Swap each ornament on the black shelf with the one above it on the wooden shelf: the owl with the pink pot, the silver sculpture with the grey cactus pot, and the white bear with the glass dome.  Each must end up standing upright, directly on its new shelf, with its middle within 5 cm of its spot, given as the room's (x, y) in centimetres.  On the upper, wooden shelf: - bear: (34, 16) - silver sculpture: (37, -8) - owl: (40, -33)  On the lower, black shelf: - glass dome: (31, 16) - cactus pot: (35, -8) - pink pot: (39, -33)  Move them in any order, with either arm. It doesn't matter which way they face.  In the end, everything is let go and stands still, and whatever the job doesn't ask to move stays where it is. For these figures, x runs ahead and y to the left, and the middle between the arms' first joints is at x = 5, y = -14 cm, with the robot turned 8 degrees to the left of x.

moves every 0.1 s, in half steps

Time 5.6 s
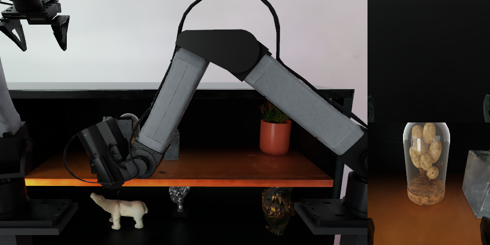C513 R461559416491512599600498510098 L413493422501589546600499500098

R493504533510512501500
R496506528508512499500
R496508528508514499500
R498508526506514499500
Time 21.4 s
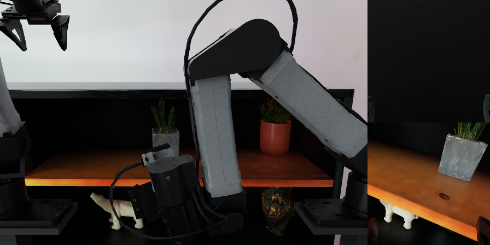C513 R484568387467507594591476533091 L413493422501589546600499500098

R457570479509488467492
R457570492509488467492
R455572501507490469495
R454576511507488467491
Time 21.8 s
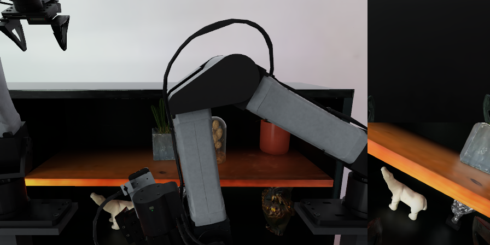C513 R477578385465507593586463535082 L413493422501589546600499500098

R452576521507486465491
R456574526508486463495
R453570529508486463492
R447566533510484463493
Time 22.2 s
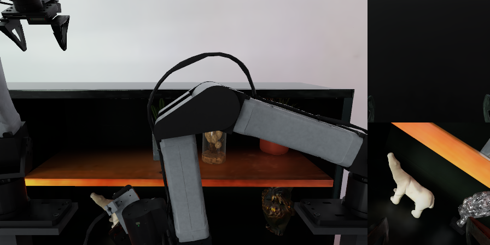C513 R470588390464508593579450535071 L413493422501589546600499500098

R450558527509484467500
R449560533511484465500
R446560535513484466500
R447552531511484469500
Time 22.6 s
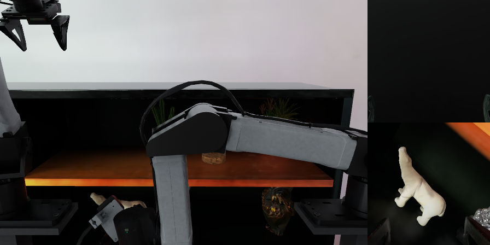C513 R462596397462507592572439534069 L413493422501589546600499500098

R451548533513484470500
R453544531512484471500
R453544527514484474500
R469536518509486477500
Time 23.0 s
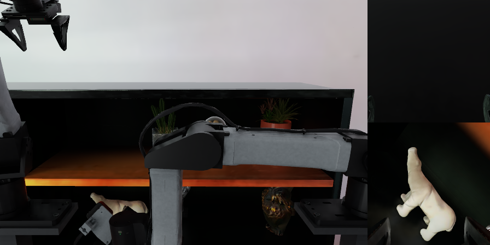C513 R456601403461504592565431531069 L413493422501589546600499500098

R474532514507488479500
R476526513507490483500
R474526514506490487500
R480528513506492487500
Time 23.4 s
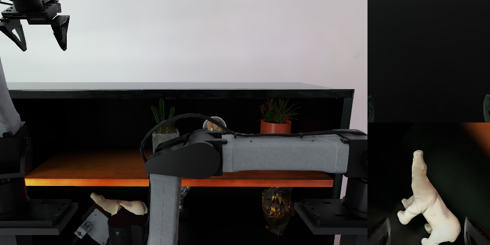C513 R453602406459502591562428530069 L413493422501589546600499500098

R486528510504492486500
R487522508503492490500
R484518510503492492500
R484514512503494496500
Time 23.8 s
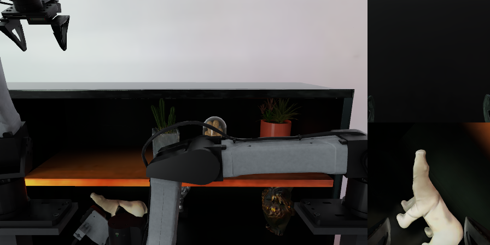C513 R451603409460501592561426527069 L413493422501589546600499500098

R486512510503494496500
R489514504501494496500
R492516499499492494500
R493516495499492494500
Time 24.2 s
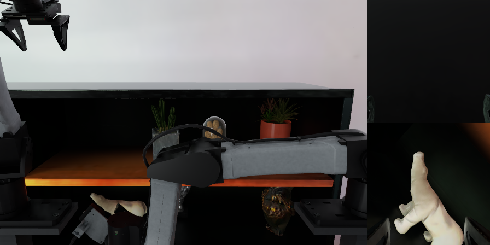C513 R450603410460499592562426526069 L413493422501589546600499500098

R495516495499492494500
R495516495499492494500
R495516495499492494500
R495516495499492494500
R495516495499492494500
R495516495499492494500
R497516495499494496500
R500516498499496496500
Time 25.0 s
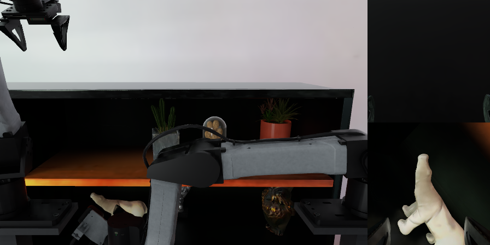C513 R450604410458500591560425528069 L413493422501589546600499500098

R502512498
R500506500
hold
hold
R494504513
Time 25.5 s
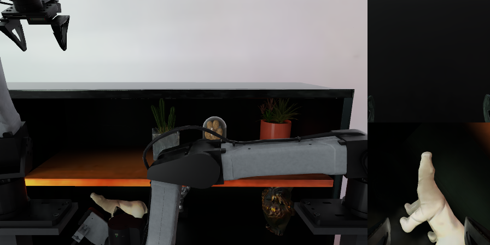C513 R450605409457501590559424529069 L413493422501589546600499500098

R488504525498500498500
R477502547
R469498562500498498500
R461500569
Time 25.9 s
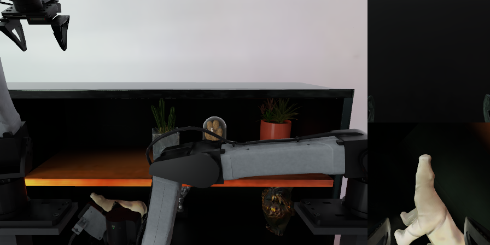C513 R446604417458500591560425528069 L413493422501589546600499500098

R462506567502494498500
R471512542501494496500
R473516532501494494500
R476516529501494494500
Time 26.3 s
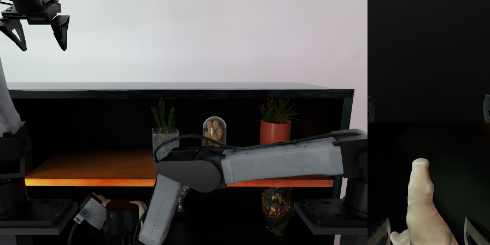C513 R443605427458499591560425527069 L413493422501589546600499500098

R473510530502494498500
R479506517502494498500
R485504518
R487504518
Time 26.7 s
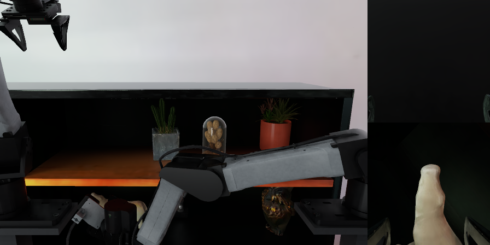C513 R440607430455499590559424528069 L413493422501589546600499500098

R485500518
R485500518502498500500
R487500516
R487502516502496498500
